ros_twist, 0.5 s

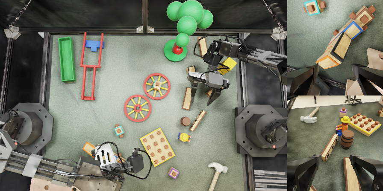R 107 -222 72, -84 17 -52, 20 98 0, 54. L -101 151 142, 15 33 -93, -96 -18 -22, 53. Camera 14 -3 861, 15 1 -99, 1 -100 0

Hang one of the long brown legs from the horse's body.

right_twist: {linear: {x: 0.003, y: 0.044, z: -0.046}, angular: {x: 0.02, y: 0.01, z: -0.01}}
right_gripper: {position: 0.054}
left_twist: {linear: {x: -0.005, y: -0.022, z: -0.033}, angular: {x: 0.46, y: 0.33, z: -1.07}}
left_gripper: {position: 0.055}
